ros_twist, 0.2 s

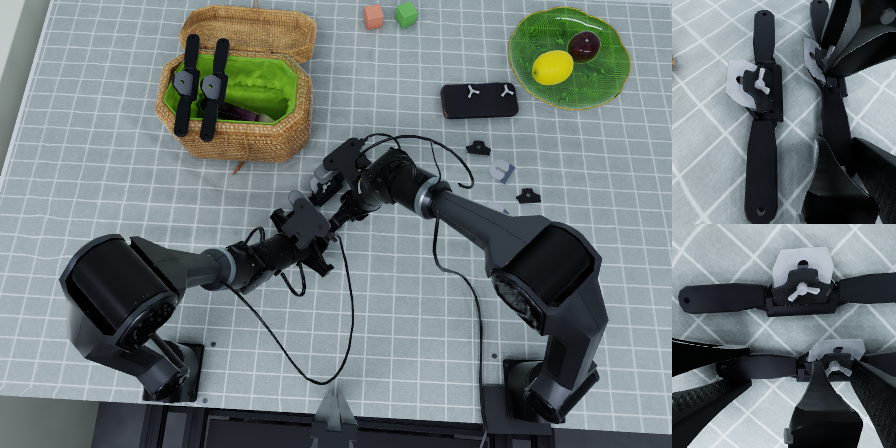R 309 1 29, 17 14 -97, 69 -73 2, 27. L 250 65 14, 49 -50 -72, -72 -70 0, 24. Camera -4 32 878, 30 1 -95, 5 -100 0

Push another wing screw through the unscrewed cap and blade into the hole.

right_twist: {linear: {x: -0.003, y: 0.002, z: -0.002}, angular: {x: -0.01, y: 0.01, z: -0.02}}
right_gripper: {position: 0.035}
left_twist: {linear: {x: -0.002, y: 0.001, z: 0.020}, angular: {x: -0.04, y: -0.06, z: 0.00}}
left_gripper: {position: 0.000}
